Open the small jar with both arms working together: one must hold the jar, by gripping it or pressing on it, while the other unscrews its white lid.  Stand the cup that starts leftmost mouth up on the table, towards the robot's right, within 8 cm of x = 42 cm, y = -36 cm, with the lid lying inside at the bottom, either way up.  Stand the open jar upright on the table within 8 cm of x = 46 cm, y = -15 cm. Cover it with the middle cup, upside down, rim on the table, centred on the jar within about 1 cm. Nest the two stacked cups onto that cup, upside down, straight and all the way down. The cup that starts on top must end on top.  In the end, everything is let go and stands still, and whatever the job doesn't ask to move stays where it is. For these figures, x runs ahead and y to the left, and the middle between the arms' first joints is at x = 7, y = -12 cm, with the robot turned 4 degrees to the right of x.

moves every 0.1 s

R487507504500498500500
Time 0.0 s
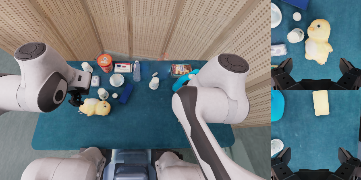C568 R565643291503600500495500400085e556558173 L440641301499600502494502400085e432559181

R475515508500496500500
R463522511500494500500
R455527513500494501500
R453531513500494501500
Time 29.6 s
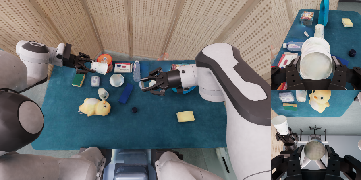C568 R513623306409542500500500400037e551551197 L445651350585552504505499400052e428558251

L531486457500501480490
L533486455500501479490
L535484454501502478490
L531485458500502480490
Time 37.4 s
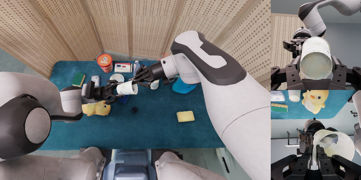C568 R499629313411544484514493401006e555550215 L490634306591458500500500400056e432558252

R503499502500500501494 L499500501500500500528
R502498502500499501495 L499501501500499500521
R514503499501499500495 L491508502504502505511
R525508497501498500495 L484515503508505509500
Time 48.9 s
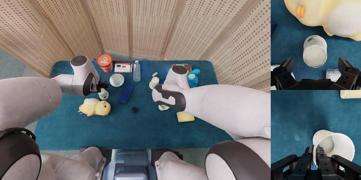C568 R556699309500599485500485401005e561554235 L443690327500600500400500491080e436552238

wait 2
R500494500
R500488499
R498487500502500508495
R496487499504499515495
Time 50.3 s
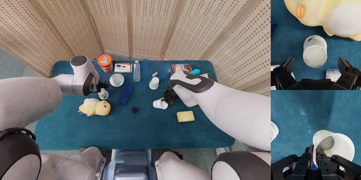C568 R551692310449586502502503400005e562553230 L443690327500600500400500491080e436552238

R497492504508498526495
R497492507509498527495
R498497508506498520495
R500501509504498513495
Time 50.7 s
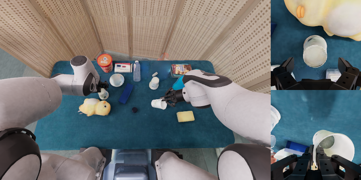C568 R550689309432573508501511401005e565553230 L443690327500600500400500491080e436552238

R501503509502498507495
R500503508501498504495
R502504507498499496495
R504506506496499488495
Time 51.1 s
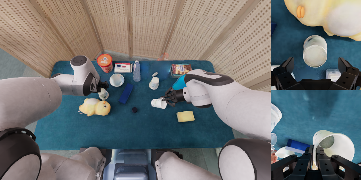C568 R550689310431572508501512401005e566554232 L443690327500600500400500491080e436552238

R506509504493499480495
R506510502491499475495
R505507501491499473495
R506505500492500472495
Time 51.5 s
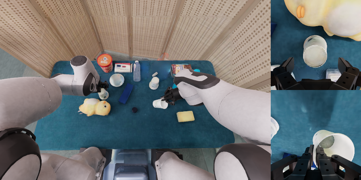C568 R552692310448585500505503400005e563553231 L443690327500600500400500491080e436552238

R508504499492501471495
R509505497492501471495
R509505496493501471495
R509506497494501472495
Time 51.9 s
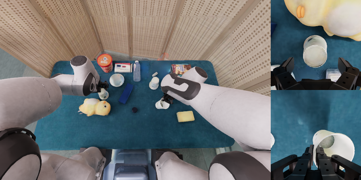C568 R554694310473596491505492400005e560553230 L443690327500600500400500491080e436552238

R509506498494501472495
R508506499494502472495
R505508501497502480495
R502509504498502489495
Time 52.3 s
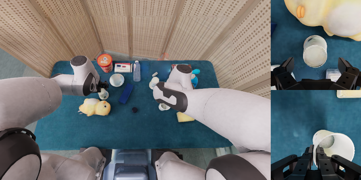C568 R556695308496599485502485401005e559553230 L443690327500600500400500491080e436552238

R501512505499501495495
R502514506
R502515507
R502513508
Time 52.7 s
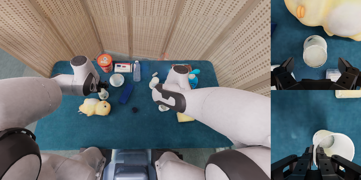C568 R555697307499599483501483401005e559553232 L443690327500600500400500491080e436552238

R502510508
R502507508
R503505508
R503504509
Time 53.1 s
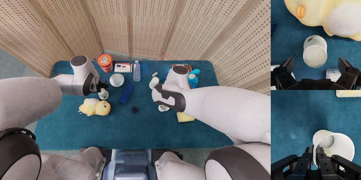C568 R555698307499599483501483401005e560554234 L443690327500600500400500491080e436552238

R503504509
R502504507
R502504504
R502503502
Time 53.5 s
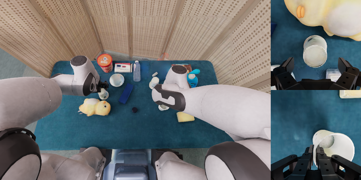C568 R556699309500599484500484401005e560554235 L443690327500600500400500491080e436552238

hold
hold
hold
hold
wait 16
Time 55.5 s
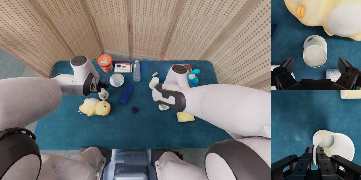C568 R556699310500599484500484401005e561555236 L443690327500600500400500491080e436552238

hold
R499500498500500500525 L501512502
R499500498500500500525 L503525504
R499500499500500500523 L502535505
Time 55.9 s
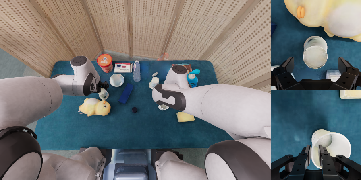C568 R556699309500599484500484401020e561554236 L443691327501600499400501491080e436553239

R499500500500500500515 L502543506
R499489502500500500506 L502539505
R500477504 L503531505
R500467504 L503520505
